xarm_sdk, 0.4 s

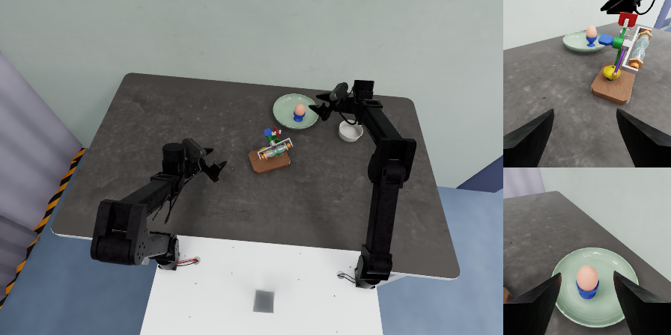R 600 -148 139, 46 78 -41, 86 -51 0, 61. L 328 194 115, 68 -59 -43, -65 -76 0, 69. Camera -181 40 911, 52 3 -86, 9 -100 1
right.set_servo_cartesian([599.7, -148.2, 139.2, -179.8, -65.6, 59.1])
right.set_gripper_position(590)
left.set_servo_cartesian([328.4, 194.4, 115.1, 179.5, -64.7, -40.3])
left.set_gripper_position(672)

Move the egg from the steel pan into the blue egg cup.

finish()
